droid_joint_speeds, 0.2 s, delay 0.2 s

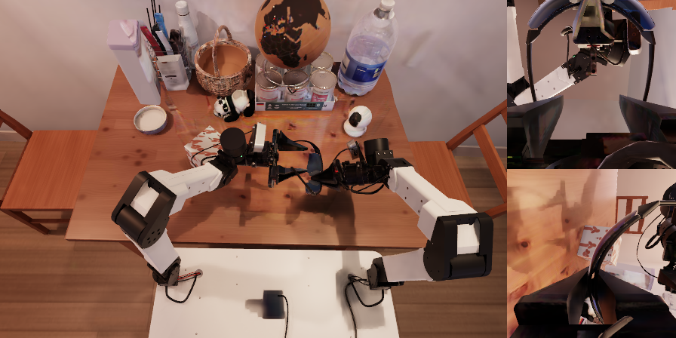R joints 6 83 48 -32 -62 26, 254 -113 171, 6 91 -40, 3 40 92, 7. L joints -37 95 52 51 59 -5, 256 -65 276, -7 -100 5, 100 -7 2, 62. Camera -138 40 942, 48 3 -88, 4 -100 -1

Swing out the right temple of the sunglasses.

[-0.15, 0.23, 0.43, -0.95, 0.28, -0.95, 1.00, 0.25, -0.37, -0.18, -0.73, 0.09, 0.36, 0.46]
